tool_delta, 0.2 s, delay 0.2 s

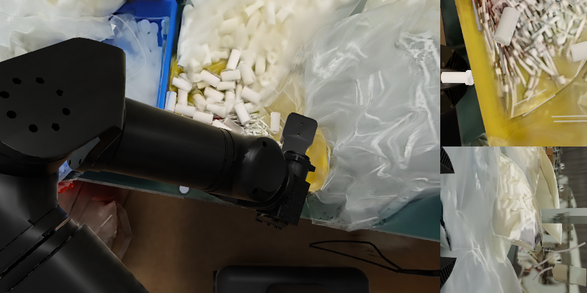R 682 535 175, -35 27 90, 93 1 36, 94. L 94 761 65, 0 100 0, 94 0 -35, 12. Camera 780, 1 97 22, 100 -1 0

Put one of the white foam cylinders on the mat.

L501500498500500500514
